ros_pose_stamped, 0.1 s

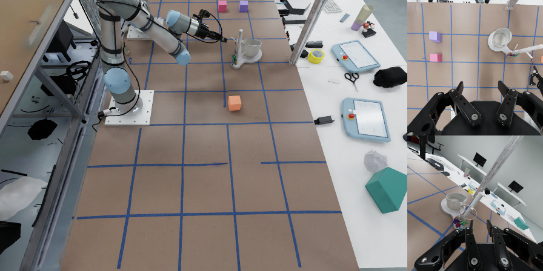R 541 -74 228, 88 6 -46, 32 -80 51, 38. L 506 257 391, 12 -1 -99, 4 -100 2, 88. Camera 424 -1117 998, 0 49 -87, 100 -1 -1
right_pose: {position: {x: 0.5407, y: -0.0737, z: 0.2283}, orientation: {x: 0.806, y: 0.287, z: 0.499, w: 0.139}}
right_gripper: {position: 0.0375}
left_pose: {position: {x: 0.5060, y: 0.2570, z: 0.3910}, orientation: {x: 0.998, y: 0.019, z: 0.059, w: 0.007}}
left_gripper: {position: 0.0876}

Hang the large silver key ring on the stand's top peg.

right_pose: {position: {x: 0.5196, y: -0.0749, z: 0.2381}, orientation: {x: 0.807, y: 0.288, z: 0.496, w: 0.139}}
right_gripper: {position: 0.0784}
